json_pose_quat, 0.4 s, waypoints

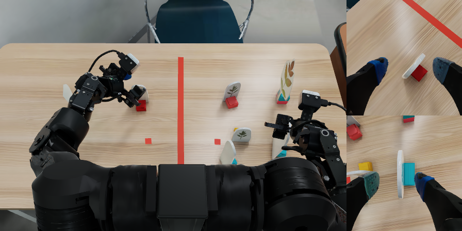R 268 -305 159, 58 -8 -81, -21 -98 -5, 45. L 435 120 114, 53 -48 -70, -72 -69 -7, 61. Camera -105 11 940, 46 0 -89, -1 -100 0
{"right": {"position": [0.268, -0.305, 0.159], "rotation": [0.010, 0.946, -0.106, 0.306], "gripper": 0.045}, "left": {"position": [0.435, 0.120, 0.114], "rotation": [0.122, 0.841, -0.376, 0.370], "gripper": 0.061}}

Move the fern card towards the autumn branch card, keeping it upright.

{"right": {"position": [0.237, -0.301, 0.190], "rotation": [0.014, 0.948, -0.103, 0.302], "gripper": 0.046}, "left": {"position": [0.434, 0.120, 0.097], "rotation": [0.125, 0.841, -0.377, 0.366], "gripper": 0.022}}
